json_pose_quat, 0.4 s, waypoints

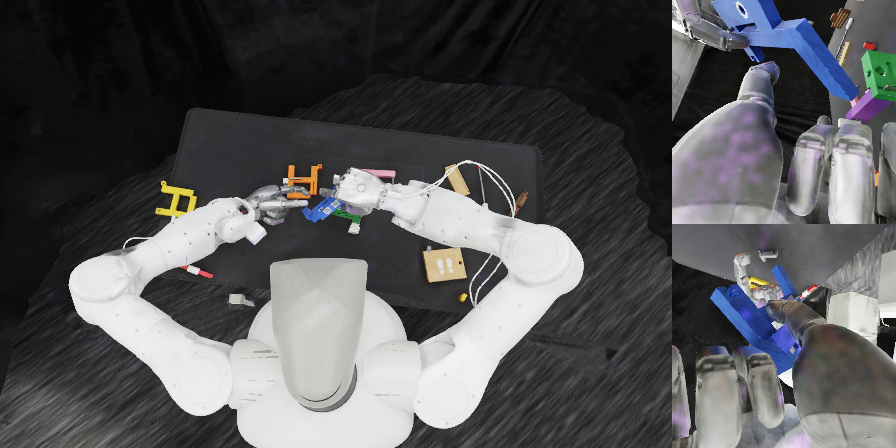R 419 -1 289, 24 51 -83, -47 -69 -56, 10, tips -39 -86 194, -40 -102 194, -24 -78 98, -3 -82 92, 18 -87 80. L 436 74 219, -9 -99 -9, 60 2 -80, 70, tips -54 55 200, -54 138 200, -25 75 101, -5 78 96, 15 80 86. Camera 42 -27 1288, 30 1 -96, 2 -100 -1
{"right": {"position": [0.419, -0.001, 0.289], "rotation": [0.291, -0.917, 0.269, -0.043], "gripper": 0.010, "thumb": [-0.039, -0.086, 0.194], "index": [-0.040, -0.102, 0.194], "middle": [-0.024, -0.078, 0.098], "ring": [-0.003, -0.082, 0.092], "little": [0.018, -0.087, 0.080]}, "left": {"position": [0.436, 0.074, 0.219], "rotation": [0.181, 0.266, 0.691, -0.648], "gripper": 0.070, "thumb": [-0.054, 0.055, 0.200], "index": [-0.054, 0.138, 0.200], "middle": [-0.025, 0.075, 0.101], "ring": [-0.005, 0.078, 0.096], "little": [0.015, 0.080, 0.086]}}

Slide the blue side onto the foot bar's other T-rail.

{"right": {"gripper": 0.000, "thumb": [-0.040, -0.086, 0.194]}, "left": {"position": [0.455, 0.076, 0.183], "rotation": [0.131, 0.216, 0.714, -0.653], "gripper": 0.064, "thumb": [-0.053, 0.057, 0.200], "index": [-0.053, 0.135, 0.200], "little": [0.015, 0.081, 0.086]}}
